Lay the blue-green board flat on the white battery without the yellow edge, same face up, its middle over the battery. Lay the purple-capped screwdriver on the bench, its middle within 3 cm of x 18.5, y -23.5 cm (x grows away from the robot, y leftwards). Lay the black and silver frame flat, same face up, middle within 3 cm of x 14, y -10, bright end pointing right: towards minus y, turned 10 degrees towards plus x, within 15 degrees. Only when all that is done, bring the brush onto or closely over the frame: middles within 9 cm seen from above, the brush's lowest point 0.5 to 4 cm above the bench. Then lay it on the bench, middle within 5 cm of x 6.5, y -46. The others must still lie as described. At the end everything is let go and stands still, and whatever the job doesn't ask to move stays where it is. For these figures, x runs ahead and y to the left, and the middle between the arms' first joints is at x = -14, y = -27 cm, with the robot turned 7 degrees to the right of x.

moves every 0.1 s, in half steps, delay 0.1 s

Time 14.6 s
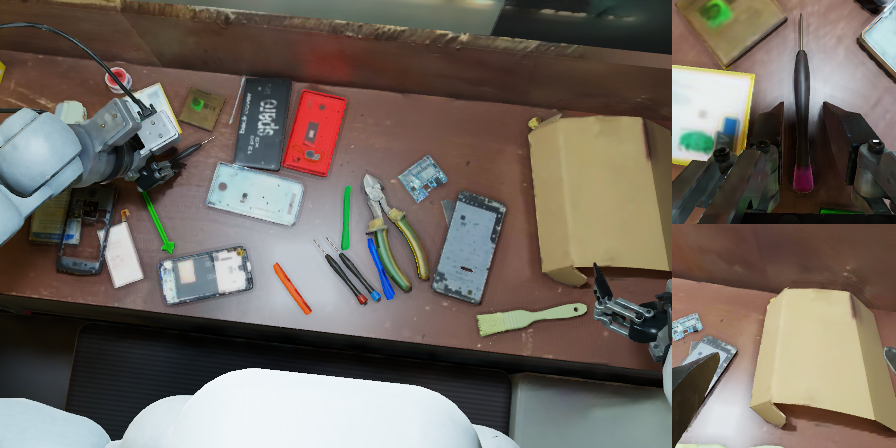C579 R583766294489559580599499513102e567715147 L438814337537590522553499415025e361710253

L496504501
L496504499
L496504499
L496502499
L496502499
L498502498
L498502498
L498502498
L498502498
L498502498498498500475
L498500498498498500475
L498500498500500500484
L500498500500500500493
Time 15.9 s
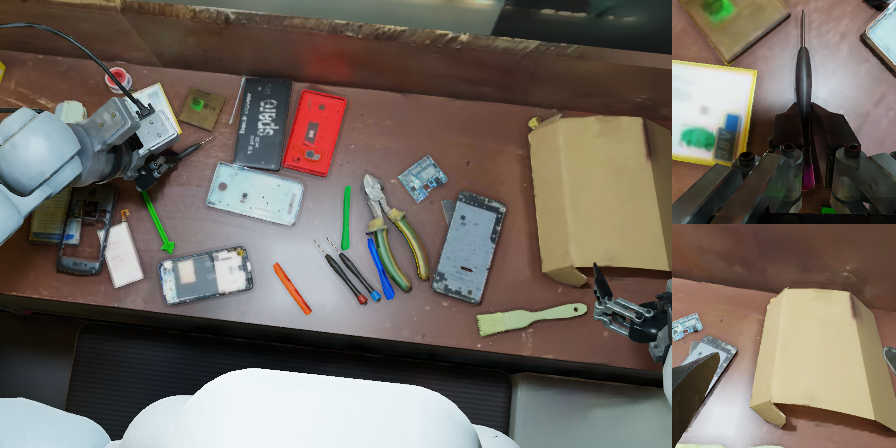C579 R583766294489559580599499513102e567715147 L438814336537590522554499416008e360709253

L500476500500500500493
L502452500500500500493
L521438493
L540438485e488468502
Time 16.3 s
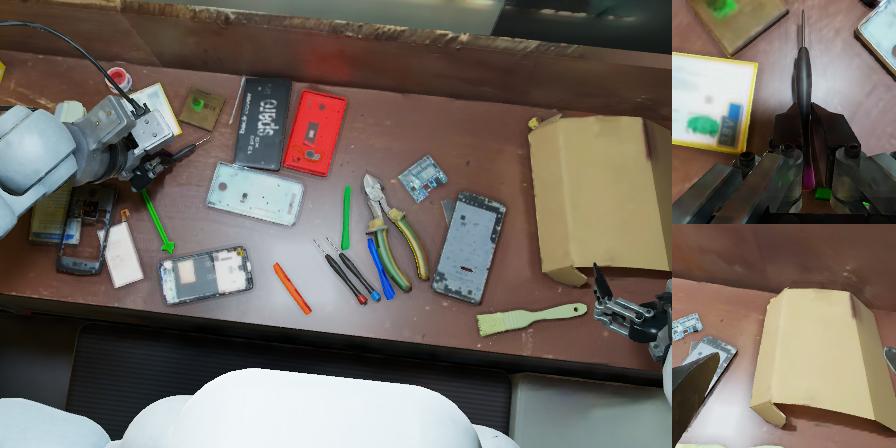C579 R583766294489559580599499513102e567715147 L437808335535591522555499416008e359706253

L558462468502500498493e493478507
L562482459
L569492450500500498493
L565492453
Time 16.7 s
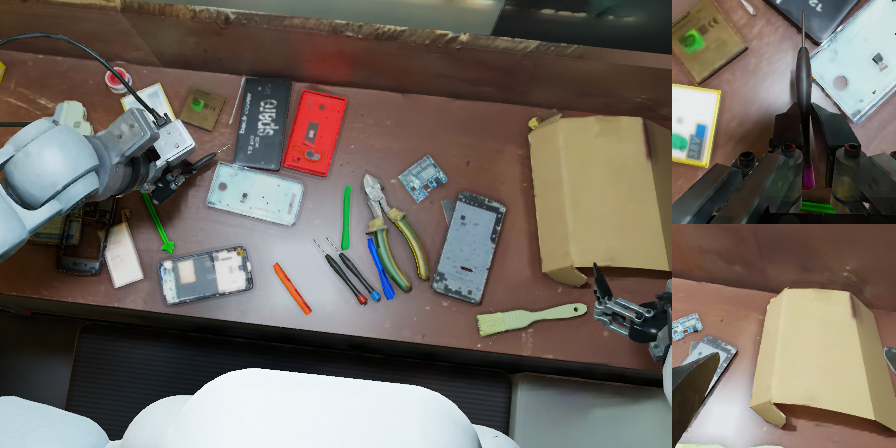C579 R583766294489559580599499513102e567715147 L447805328535591522557499418008e359702255

L566490455502500498493
L568492455
L571492452500500498493
L569492452
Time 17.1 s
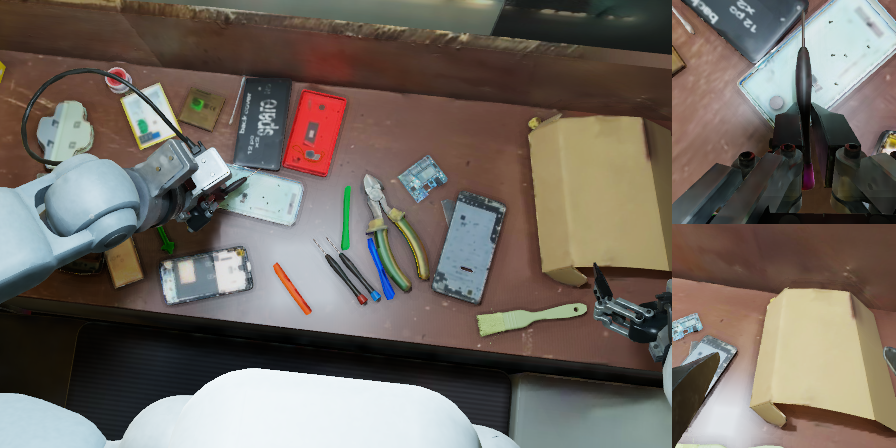C579 R583766294489559580599499513102e567715147 L458805319534591523558499419008e360702260

L569490452502500498493
L569492452
L569494452
L562498457499500496493
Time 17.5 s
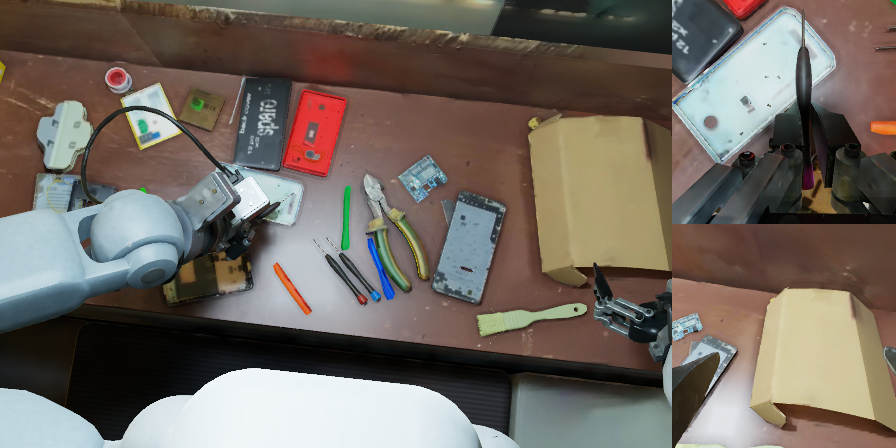C579 R583766294489559580599499513102e567715147 L470805310533591524559500419008e363705266

L546496470
L529512481e515504528
L518522489e513496532
L510526496
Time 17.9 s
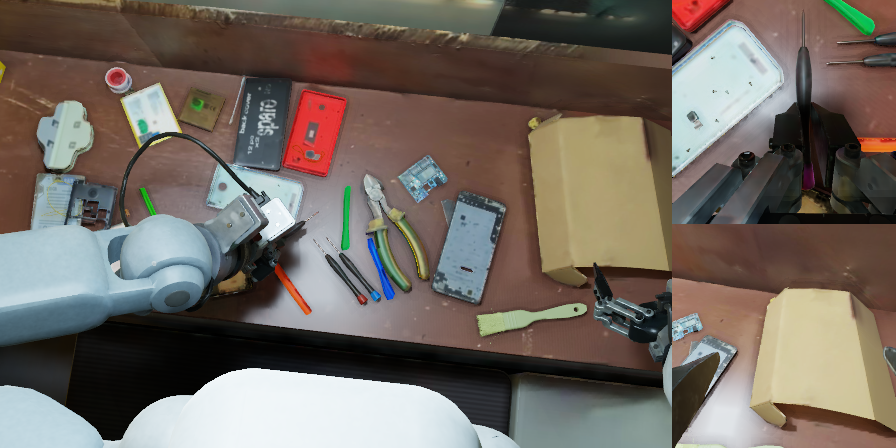C579 R583766294489559580599499513102e567715147 L476807305535591524559499419009e366708270

L510520498
L510512500
L508510499e510490525
L506508501e509484529
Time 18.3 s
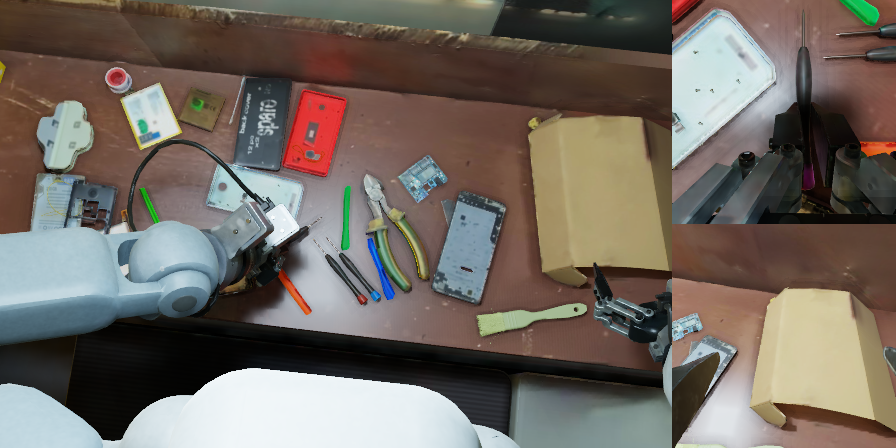C579 R583766294489559580599499513102e567715147 L476811305534591524559499420009e368709272

L503506506
L505508505
L507508503
L509506503e509492521
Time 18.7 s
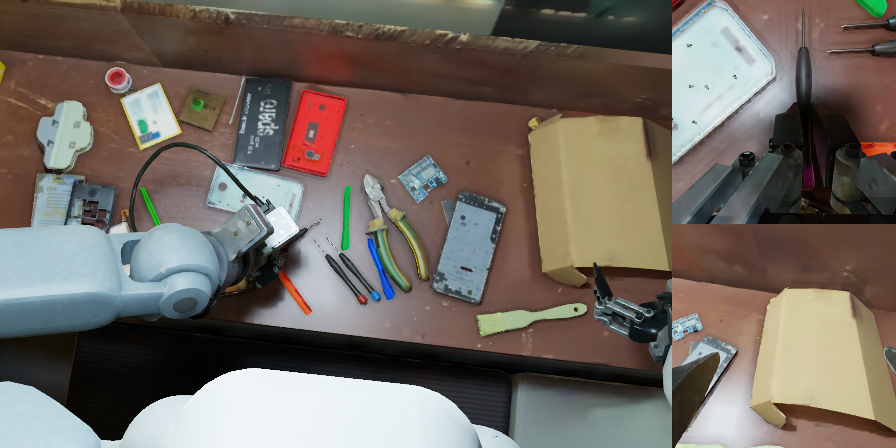C579 R583766294489559580599499513102e567715147 L476814305534591524559499419009e369707276

L506502499e507490521
L505498503
L502498502
L504498501
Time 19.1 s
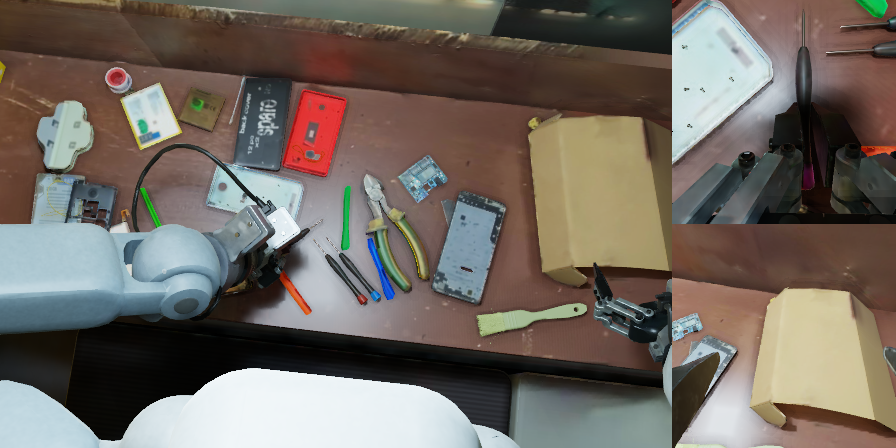C579 R583766294489559580599499513102e567715147 L477814305535591524559499419009e370706278

L504498501
L504498501
L502498502
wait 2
R495510497497488496460 L502498502500500500514
R493520493495476495460 L502498502500500500512
R496530488492468491460 L502476502500500500510
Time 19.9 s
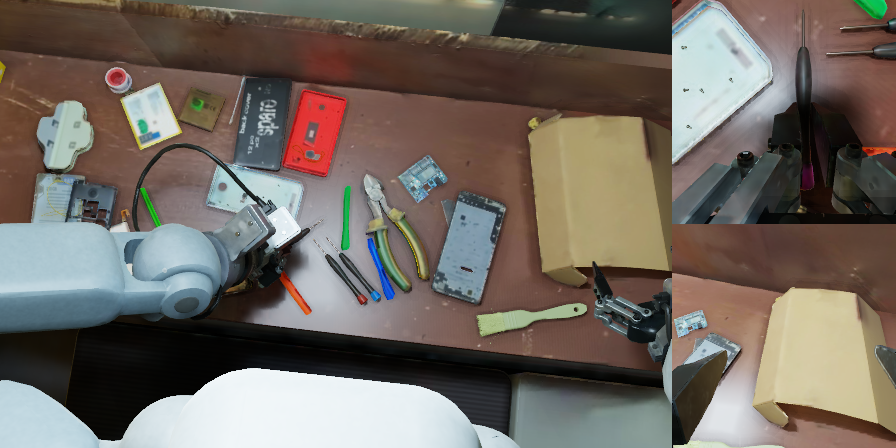C579 R581767294483560578597498522074e572713148 L477814305535591524559499419017e370705278

R496534487492466489471 L500454500e493470509
R494536487492466489483e581462523 L522444513503500495500e503474520
R493536485492464491491e580464530 L544452519507500493500
R491538483490464491500 L560474523507500491500
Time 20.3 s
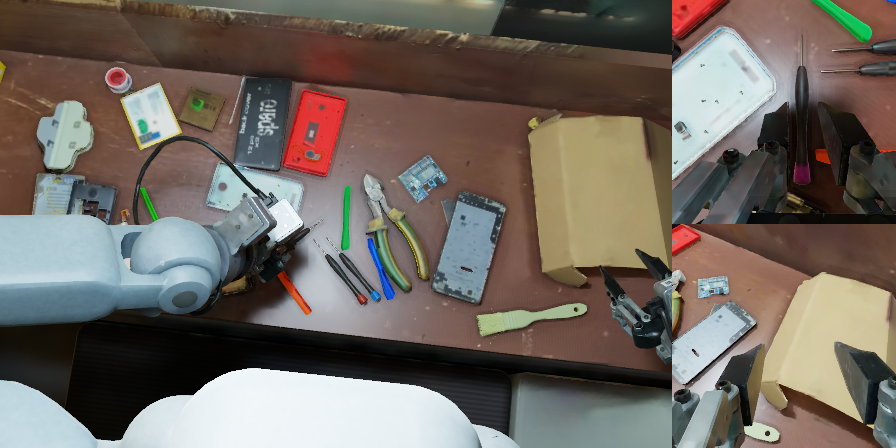C579 R579773292469565569588493546045e587707153 L480806307536590526560499420019e371703281

R495538485490466489500 L569488523507500491500
R492536487490464489500 L568498530507498491500
R492536487492464491500 L567500528507498491500e543520540
R492534487492464491500 L563502528507498491500e545516539
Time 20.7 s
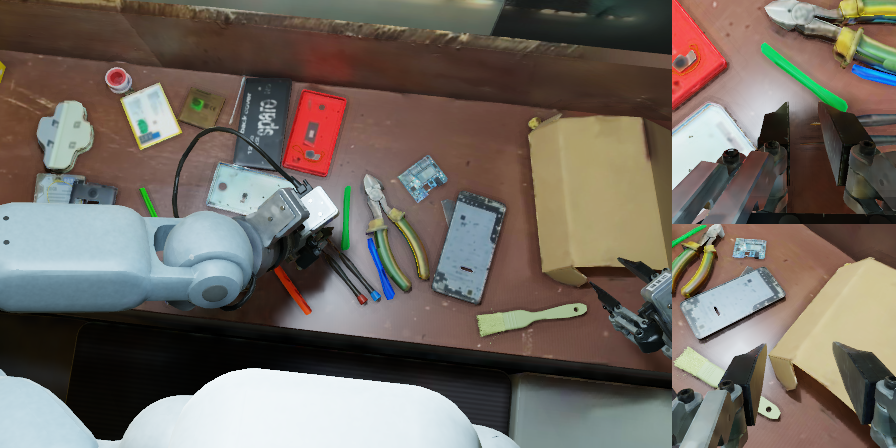C579 R577779290459571558575490565045e599703160 L493804312541586530560498420019e377707286

R492534487492464491500 L563500528509500490500
R492534489492464491500 L561502529507500491500
R492534489492464489500 L563502528507500491500
R492534489492464489500 L555500526507498493500
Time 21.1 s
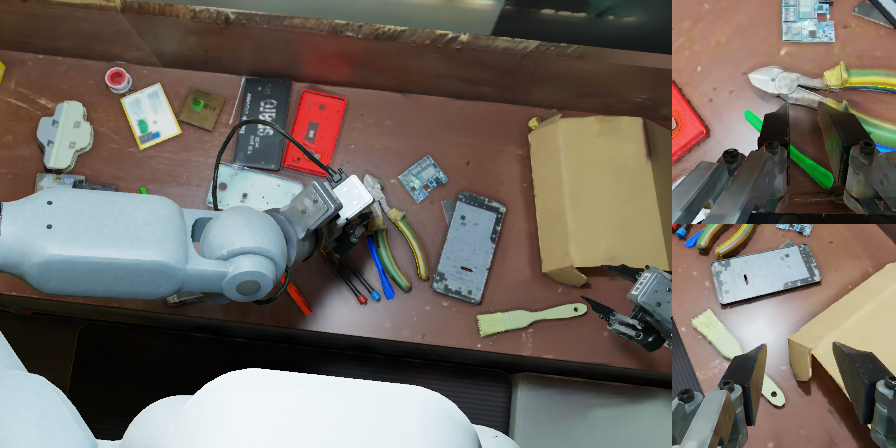C579 R575786287450577540552490585045e612698173 L507804318548581534560498420019e386712293

R490532489492464491500 L546500521505498495500
R492534487492464491500 L526502510
R492534487492464491500 L509500505
R492534487490464489500
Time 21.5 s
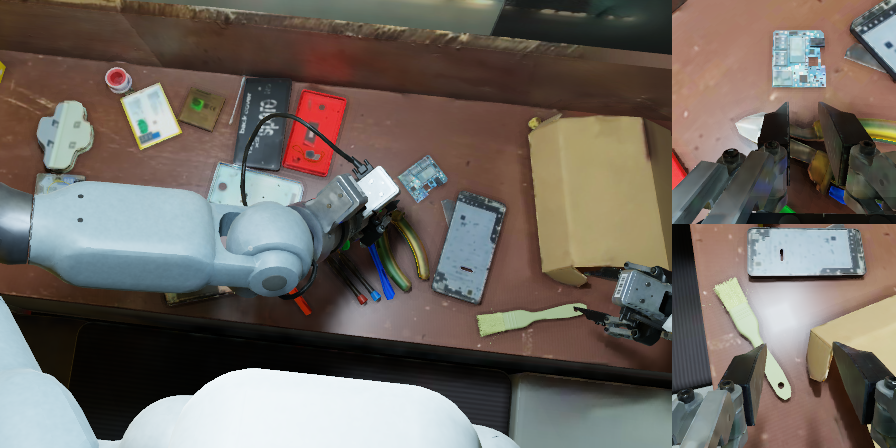C579 R572791285447581525531491595045e621692186 L513804320549579536561499421019e391715295

R494534487492462489500
R494530489492466491500
R496528488493472493500
R502524486492476491500 Le503490508
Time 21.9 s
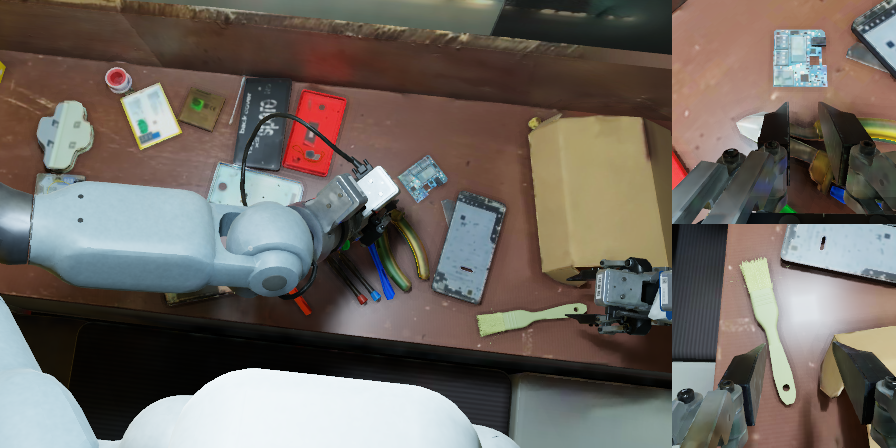C579 R570797285447585509507494600045e630679209 L513804320549579537561499421019e391715295

R508520476493486493500e497460569 Le504488510
R499516482495490497500e498496527
R497512494497488496500
R496510499497486496500
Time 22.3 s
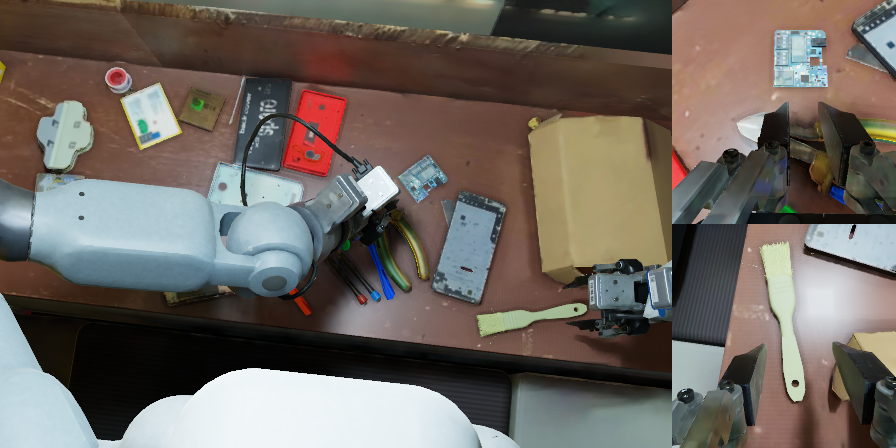C579 R570800282451587499494497600045e630665230 L513804320549579537561499421019e391714296

R497512496497488496500
R497514496497488496500
R497510496498490498500
R500506498500494498500
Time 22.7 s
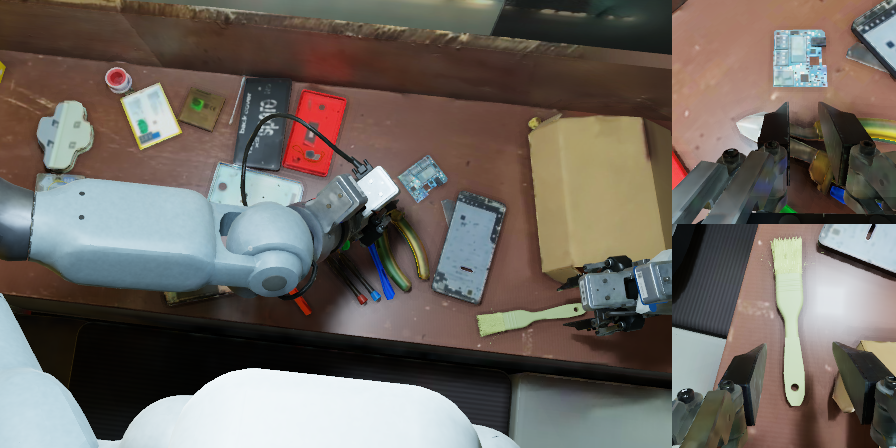C579 R569802281453588494486499599045e629663238 L513804320549579537561499421019e391713296

hold
hold
hold
hold
R489516496500500500486 L511516508500500500538
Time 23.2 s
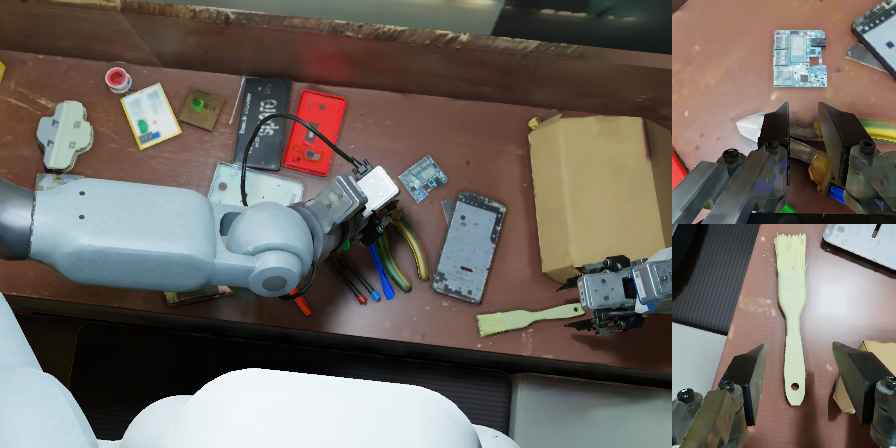C579 R569803281454588494485499599045e628663240 L513804320549579537561499421019e392714296

R481532493500500500486 L521530517500500500538
R486526490498500500489 L514528514500500500529
R491522493 L508526513500500500511
R489524498 L512524512
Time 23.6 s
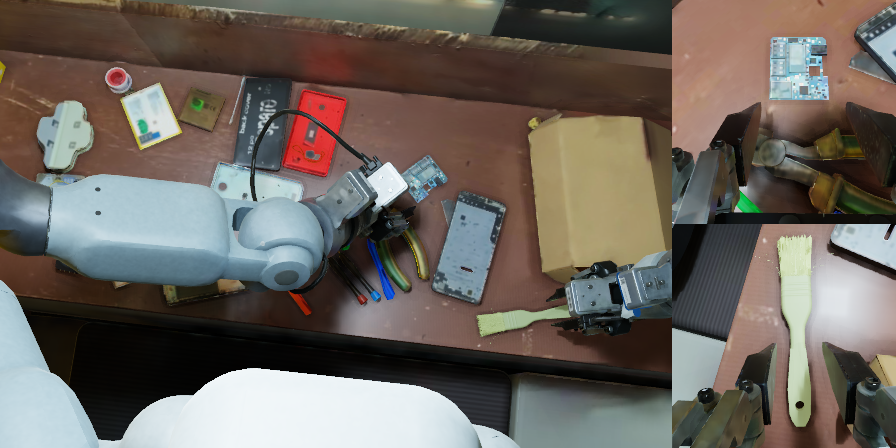C579 R566807280453588494485499599031e627665245 L517808323550578536561498420057e395716298

R489524496 L512524512
R491520495 L508520511
R496514499 L505516507
R496510499 L505514505
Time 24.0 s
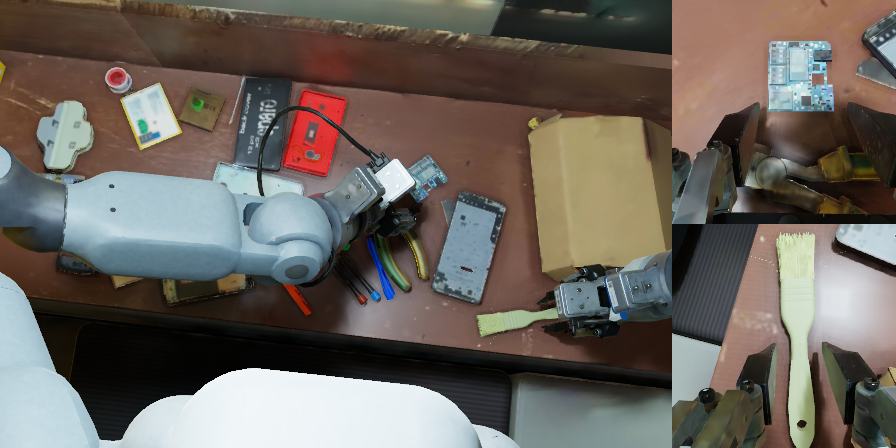C579 R564811279453588493485499599031e626667249 L519811325550579536561498420057e398717298

R498510500 L505514503
R496512501 L503514506
R496512501 L503514506
R496512499 L503514506
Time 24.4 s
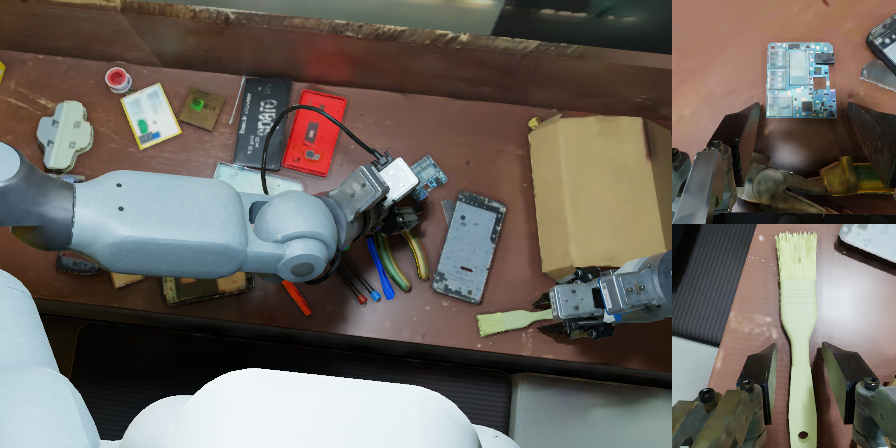C579 R562813279453588493485499599031e626668251 L521813326550579536561498420057e400718299

R500508500 L502510502
R504504499 L500506500
R500500500500500500500 L500500500
hold
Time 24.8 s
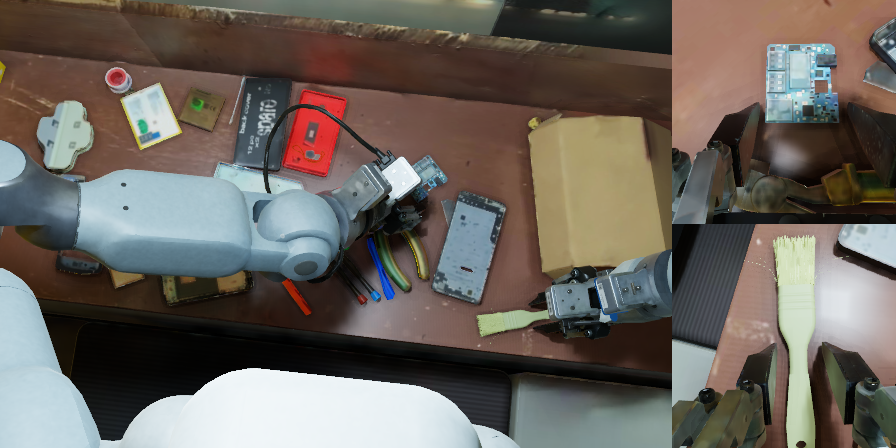C579 R562814279453588494485499599031e626668252 L521814326550579536561498420057e401719299

hold
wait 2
R500500502500500500470 L500500500500500500460
R500500502500500500470 L500500500500500500460
R500500500500500500480 L500500500500500500460
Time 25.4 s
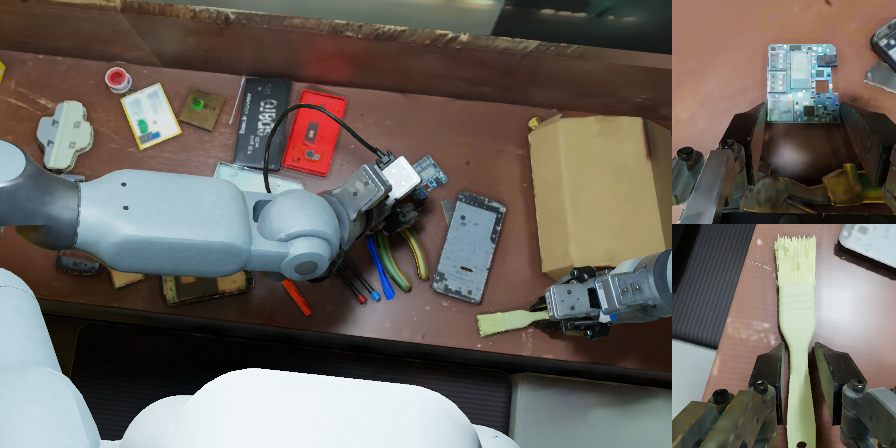C579 R562813279453588493484499599014e626668252 L521814326550579536561498420046e401719299

R502500500500500500488 L500500498500500500460
R502500500500500500488 L500500498500500500460
R502500500500500500488 L500500500500500500460
hold
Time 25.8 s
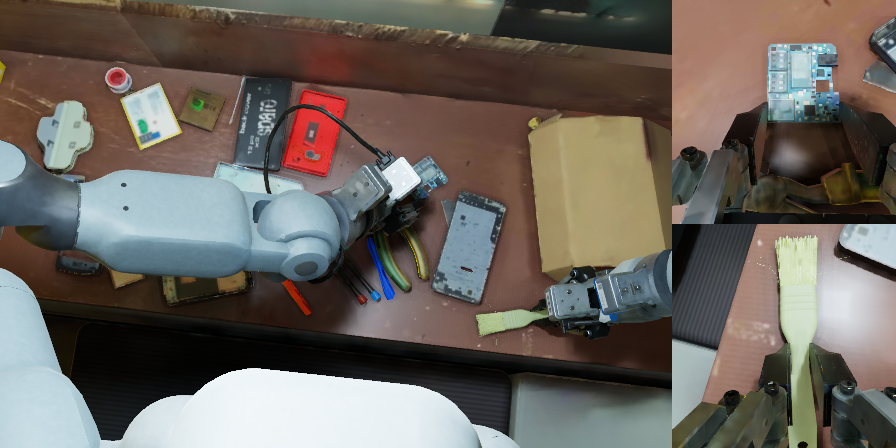C579 R562813279453588493484499599014e626667250 L521814326550579536561498420046e400718299

hold
R502482500 L500482500
R500464500 L500464500
R496448503 L501446504
R496442503 L501438504
R496462503 L503458504
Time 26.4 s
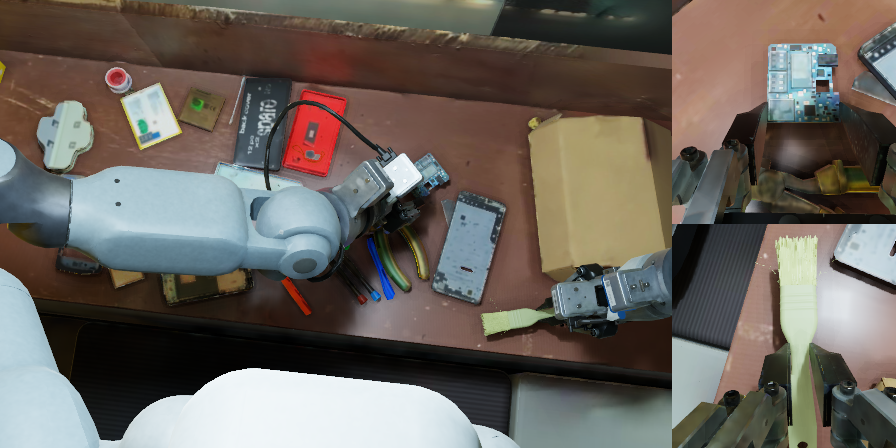C579 R562805279453588493484500599014e627665245 L521806325549579536561498421046e399716299

R494486503 L503482504
hold
hold
hold
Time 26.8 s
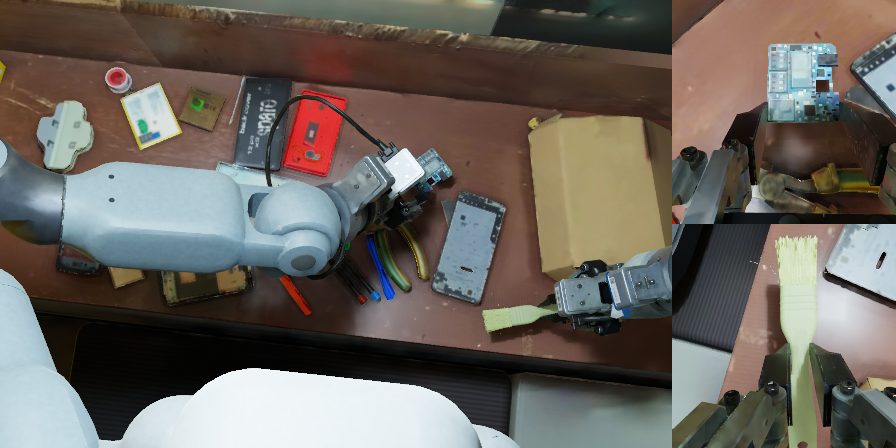C579 R562803280453588493485499599014e628663242 L521803326550579536561498420046e397715299

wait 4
R492500501500502498490 L478500491
R482500501 L457500483
R468498503 L440500477500496500490
R462498506500502502490 L437498472
R461498506 L434500468
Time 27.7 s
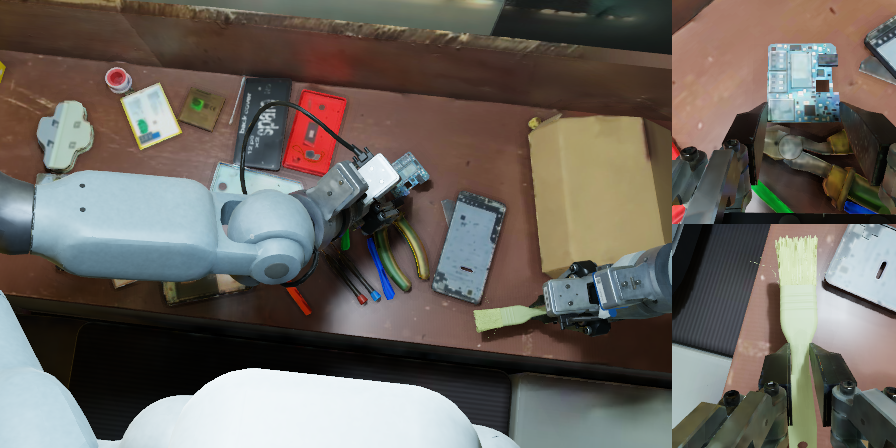C579 R557803280454589494486499599014e627663245 L510803323549579538562499422046e389711295

R461498506500502500490 L434500468498498500490
R459496507500502500490 L434500470
R459496507500502502490 L436500470500496500490e443488447
R460496504 L432500470e444488440
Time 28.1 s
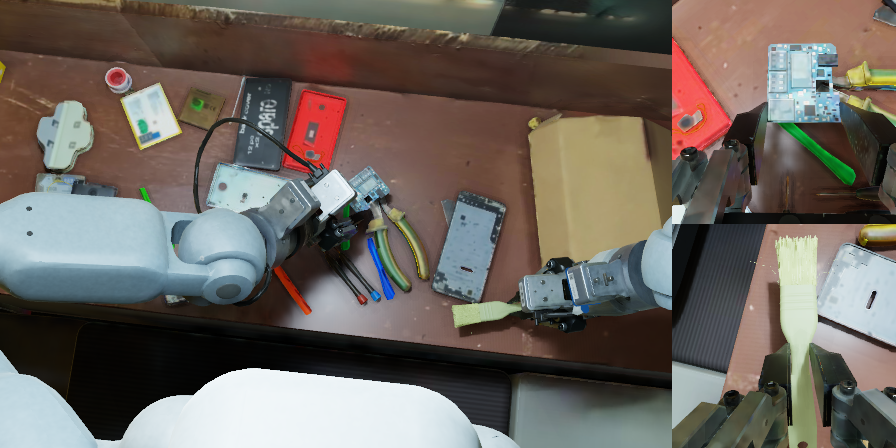C579 R550803281454589495488499599014e625664250 L496803318548579539564499423046e378707287

R461498506500504502490 L434500466
R459498507 L435498472500496498490
R460498504 L434500470
R461496506500502500490 L434502468
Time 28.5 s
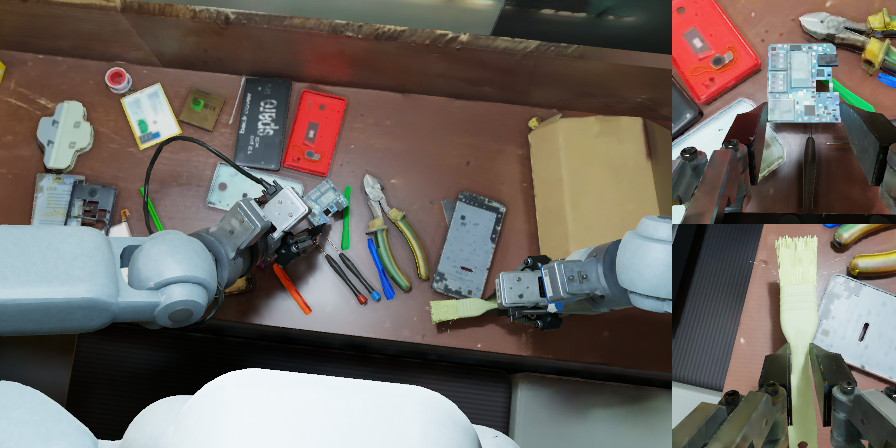C579 R543803282453588496490499599014e624665255 L483803313548578540565499424046e367701276

R461496506 L432500470498496500490
R458496505500502502490 L432500470498488500490
R460498504 L434500470500484500490e468478438
R461498506498502500490 L434502468500478500490e472480440
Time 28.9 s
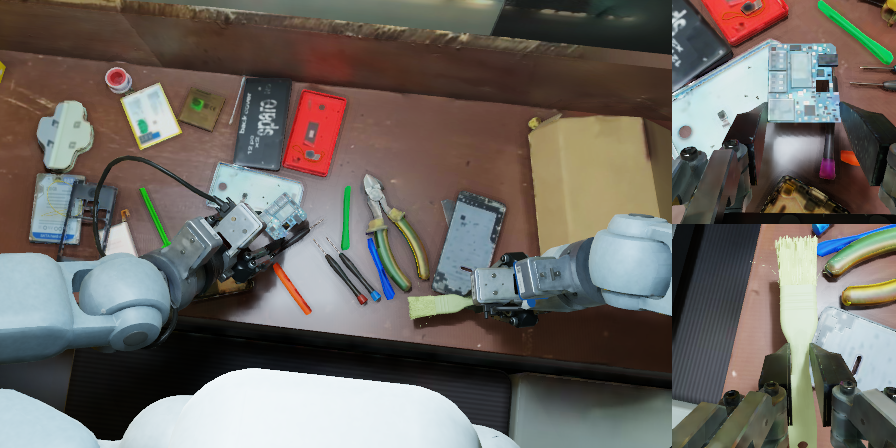C579 R536803283453588497491499600014e622666260 L469803308545579543570499429046e360695265

R461498506500504500490 L432502470498474500490
R459496507e493516517 L434500470498474500490
R460498502 L432500470498474500490
R459496507500502502490 L432502469498474498490
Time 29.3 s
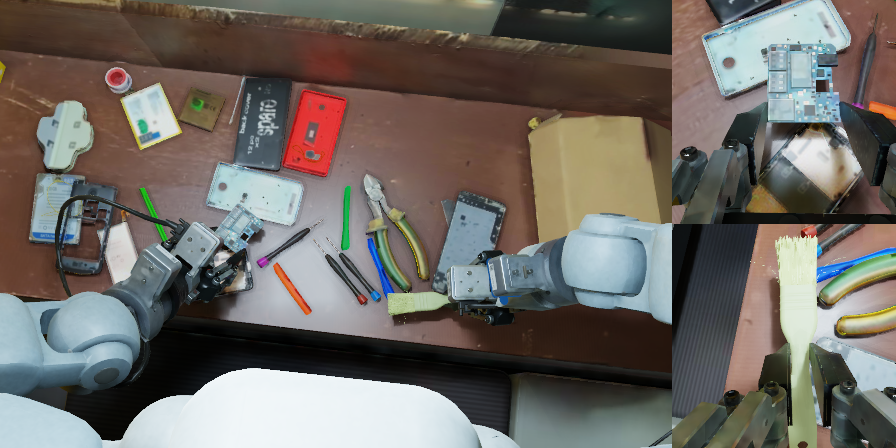C579 R528803284454589497493499600014e619668265 L455802304536579551582499443046e356690256

R461498506 L432502469500472498490
R460498504498502502490 L432502469498472500490
R459496507498504502490 L434502466498474500490
R461496508 L432502470498474500490
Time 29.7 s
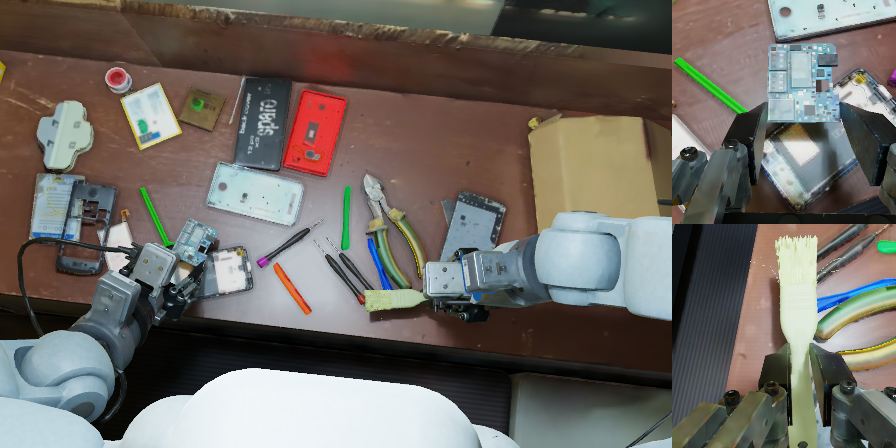C579 R521803286453588498496500600014e616671270 L441802299526578557592498461046e353684250

R461496506 L432504469498474500490
R461498506500502500490 L430502469498474500490
R462498506 L434504470498476500490
R474498502 L458504480498484502490
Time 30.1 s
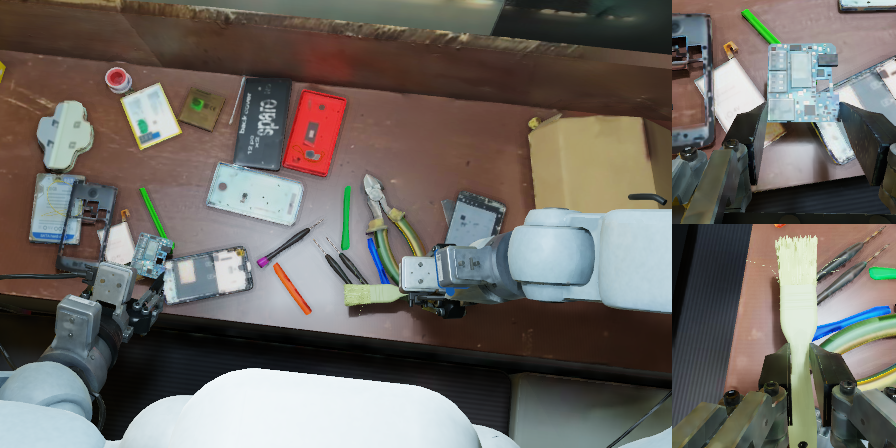C579 R515802287454589499497500600014e614672274 L429802294516578560597498476046e352680247

R476498504500502502490 L475522486500492502490
R477498506 L482532491500494500490
R474496504 L480536489498494500490
R482498503 L485524494
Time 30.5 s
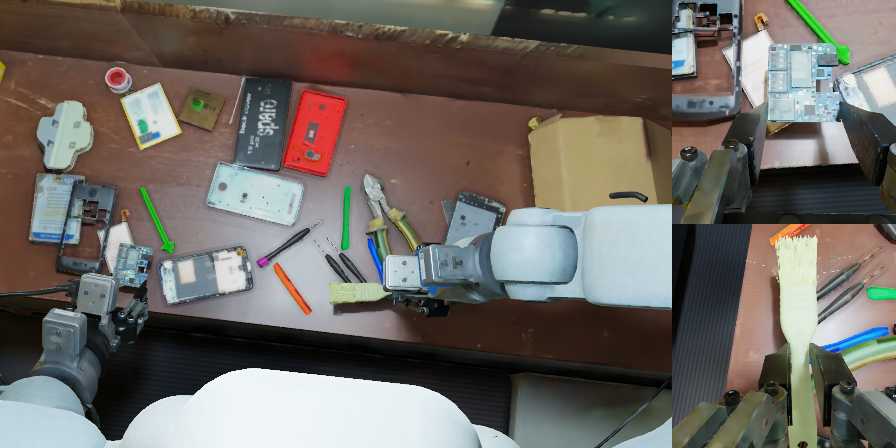C579 R510802287453588499498500600014e611674277 L423806292511579561599498484046e353681247

R484498503500502500490 L491522495
R485498505 L497522496
R482496503 L499520496
R485498505 L497518496
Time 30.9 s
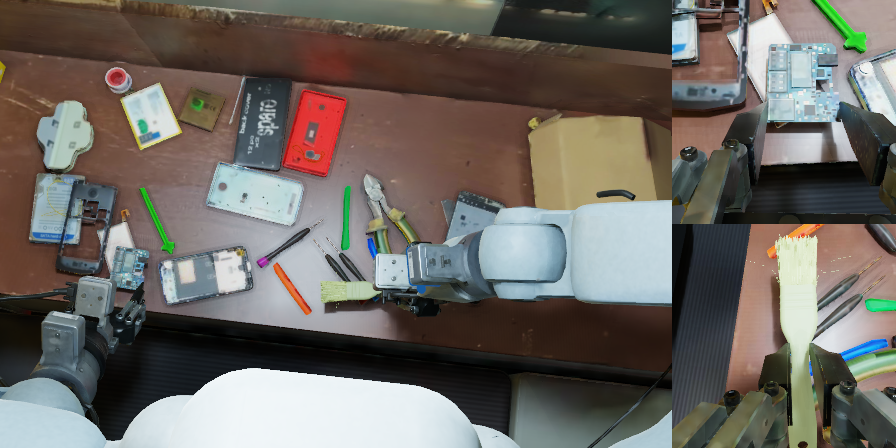C579 R507802288453588499498500600014e610675279 L422810292511579561599498484046e353684249

R487498504 L497516496
R488498504 L493512497
R489500506500504500490e486494514 L490508500e498502490
R489500506e484492517 L488508500e498500488
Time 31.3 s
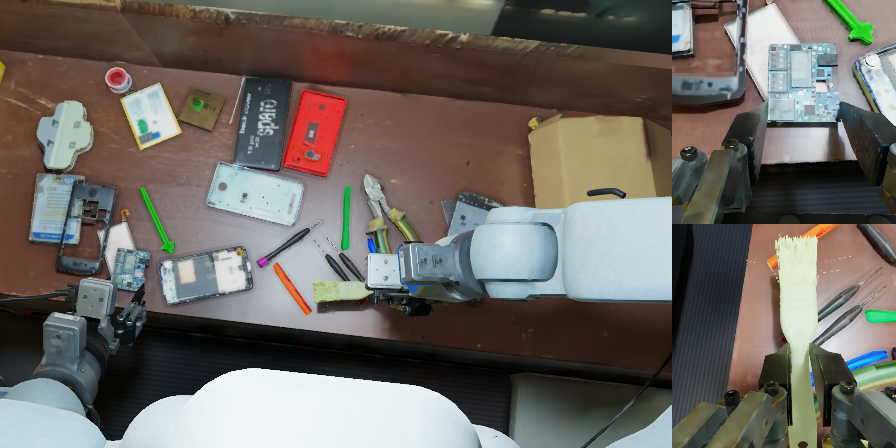C579 R505802288453588500499500600014e608676281 L421812292511579561599498484046e353685249

R495500505 L490506500
R499498504 L496504499
R501498504 L496502499
R501498504 L496502499
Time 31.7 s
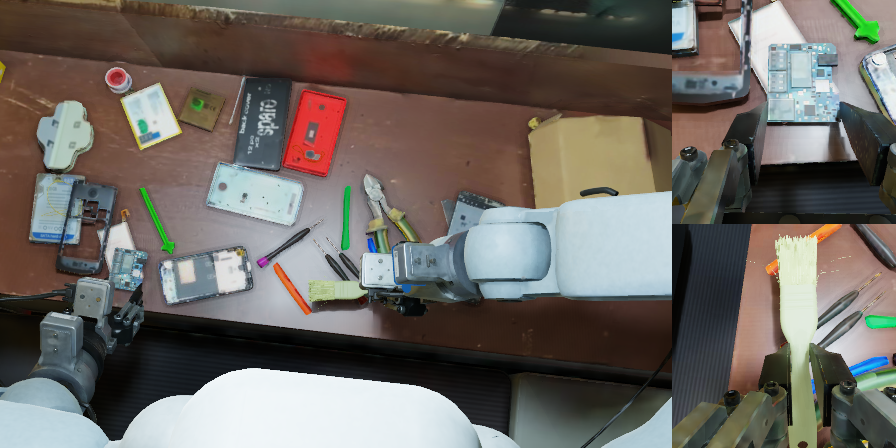C579 R504802288453588500499500600014e607675282 L420812292511579561599498484046e353685248

R501498504 L496504499
R501498504 L496504499
L496502499
L497502496
L498502498
L498502498
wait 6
L498502498500498500514
L498502498500498500508
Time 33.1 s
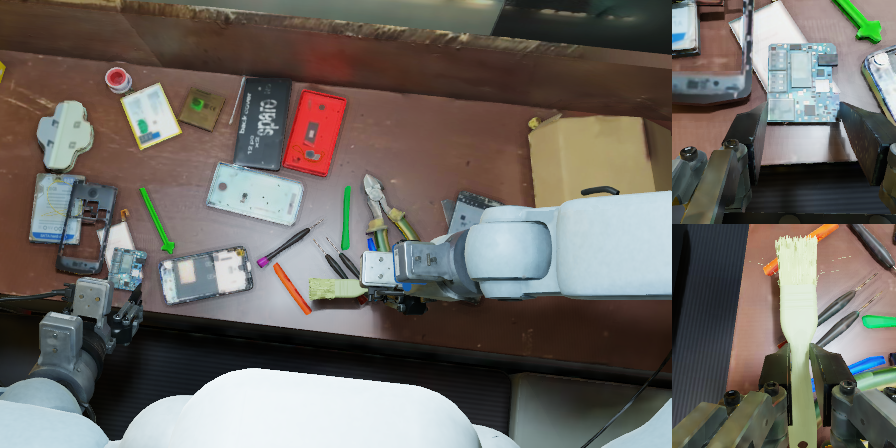C579 R504802288453588500500500600014e607675282 L420812292511579561599498485047e353685248

L500502498500500500506
L509496503
L509496503
L507496503
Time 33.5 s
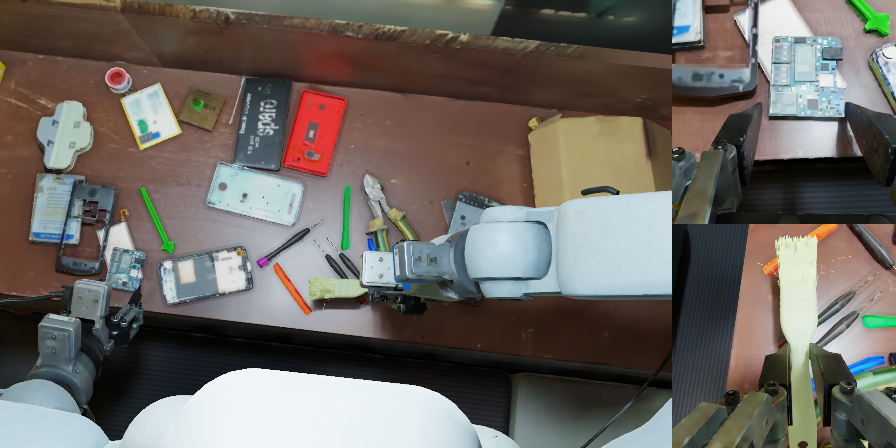C579 R504802288453588500500500600014e607675282 L419813291510579561599499485053e353684248

L504478501
L500458502
L486446502
L481442505
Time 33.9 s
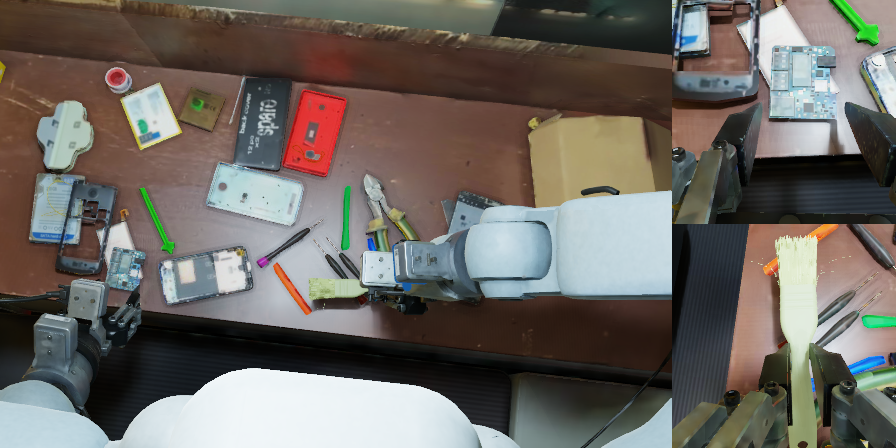C579 R504802288453588500500500600014e606675283 L419807291511579560599498485053e352678245

R478504504 L468446503
R456506505 L462448504
R436508506 L458450503
R432508507e441516550 L458450503
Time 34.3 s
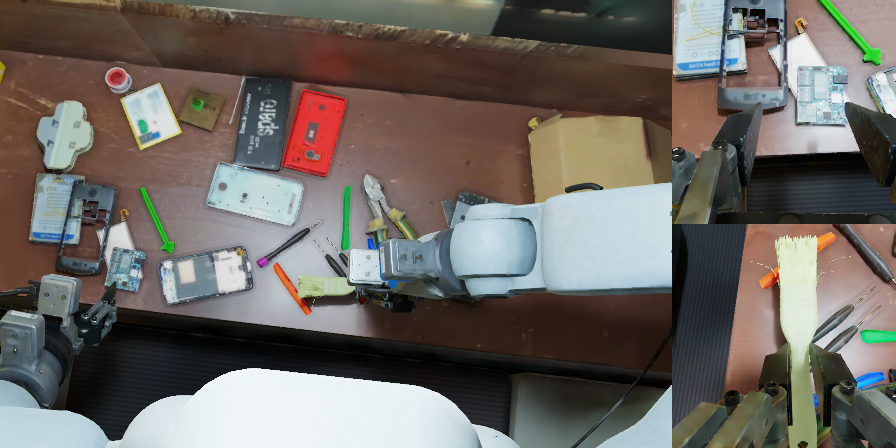C579 R497803289454589500500500600014e601677287 L412797291511579561599498485053e352664238

R430508507502502502490e433512551 L464460504
R431508509 L470468503
R432510505 L485480505
R428510508 L492492503e503488506
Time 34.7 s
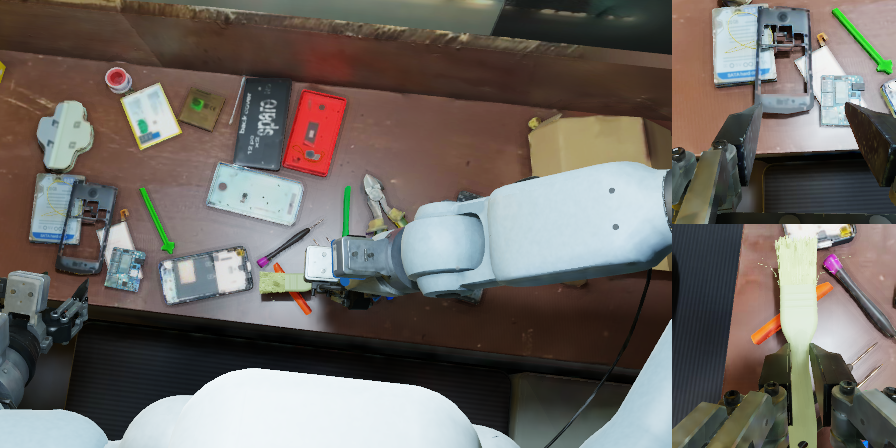C579 R484805291453588501501499600014e589680296 L406791291511579561599498485053e354654234

R428510508e424506541 Le502496510
R429508510500502500490e417500540
R461506508
R467506509
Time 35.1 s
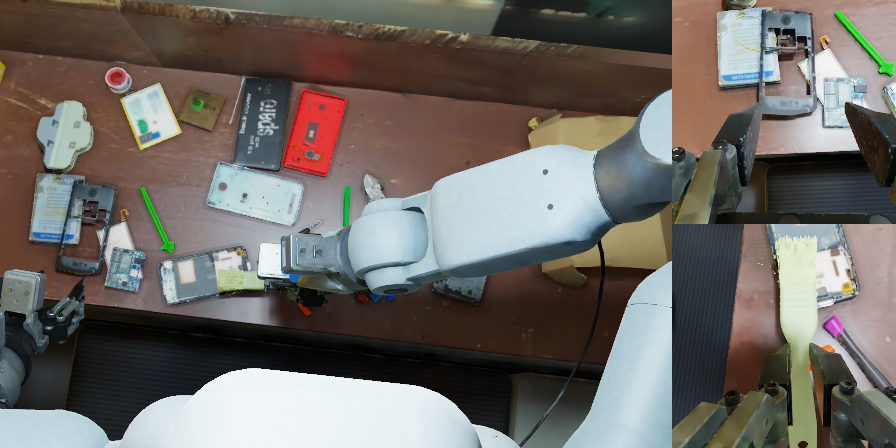C579 R472806292453588501502499600014e577683302 L406790291511579561599498485053e354653234

R460506502
R452504502e454506516
R472502503e465496512
R481504505
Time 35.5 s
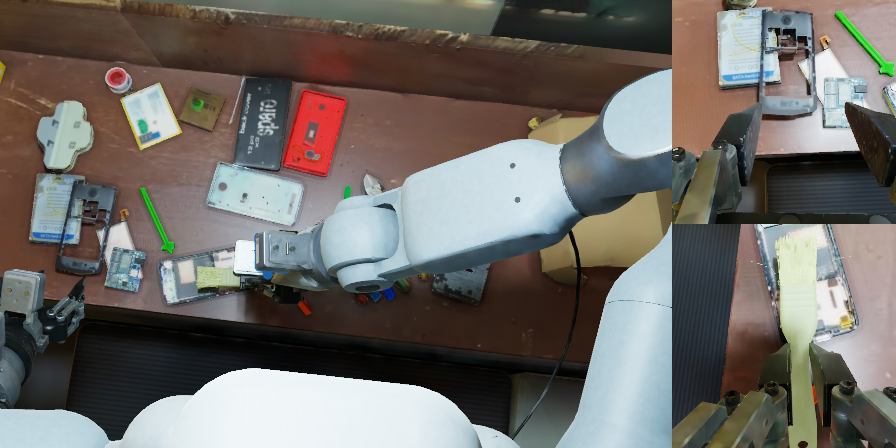C579 R465807293453588501502500600014e571684305 L406790291511579561599498485053e354653234

R483504507
R478504502
R480502499
R482502499
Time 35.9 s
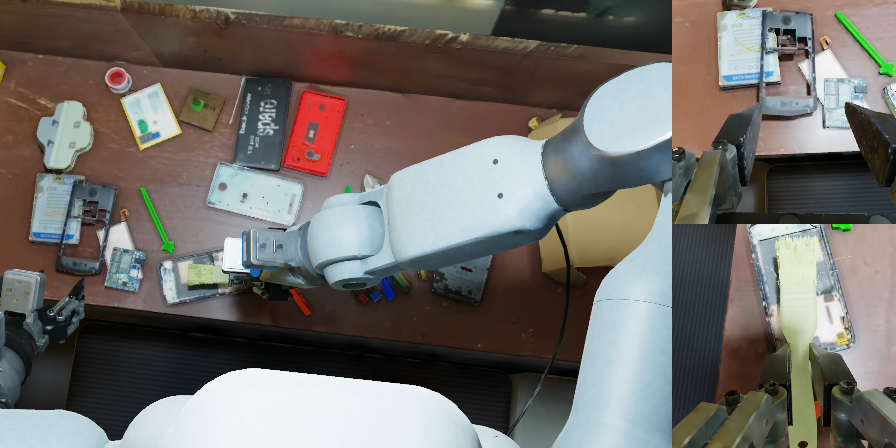C579 R462808294453589501502499600013e567684306 L406790291511579561599498485053e354653234

R484500501
R484502501500502502490
R484502501
R485502496e483498505
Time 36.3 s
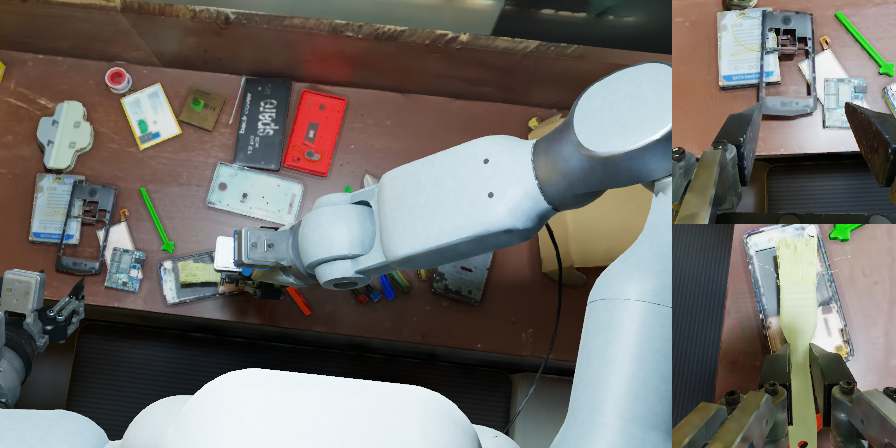C579 R460808294453588502503499600013e565685306 L406790291511579561599498485053e354653234

R489500498e485494505
hold
hold
hold
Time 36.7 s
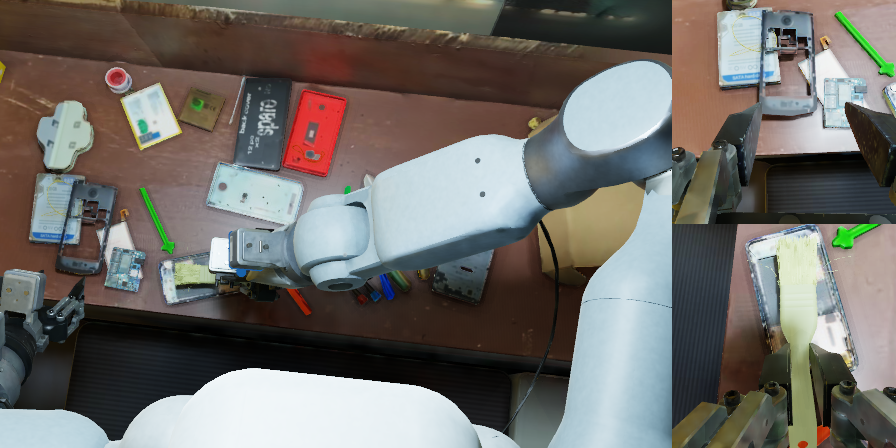C579 R458808294453588502503499600013e565684306 L406790291511579561599498485053e354653234

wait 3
R520490501
R543480501
R562476498
R565476491
R570484484
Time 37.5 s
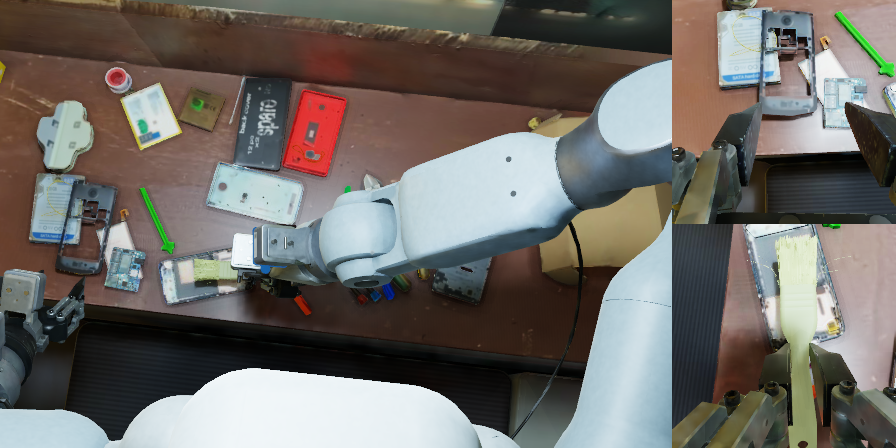C579 R469804294453588503503499600013e573679304 L406790291511579561599498485053e354653234

R570490483
R573496478
R571496478
R571498476
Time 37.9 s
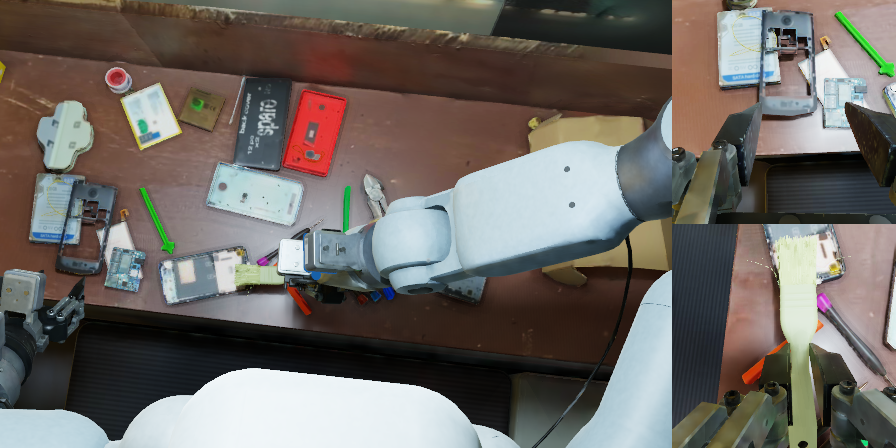C579 R483803292453588503503499600013e584674300 L406790291511579561599498485053e354653234

R571500476
R573500476
R573500478498498498490
R571498478e558484456
